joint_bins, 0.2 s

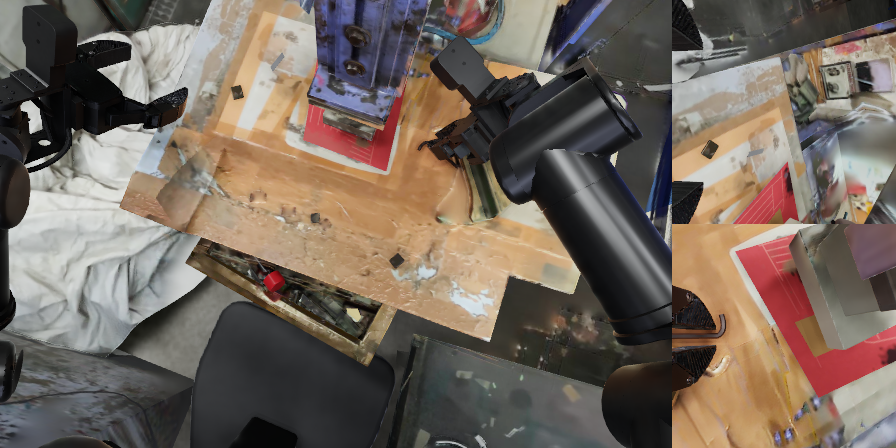R joints -73 -30 77 -80 -32 61 42, 557 -105 29, 13 31 -94, 92 -38 0, 14. L joints 3 24 19 -137 7 77 -34, 473 327 120, 77 -24 -60, -30 -96 0, 105. Camera 227 -41 760, 18 6 -98, 36 -93 1

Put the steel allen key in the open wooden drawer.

130 129 128 130 129 126 127 31 128 128 128 128 128 128 128 255
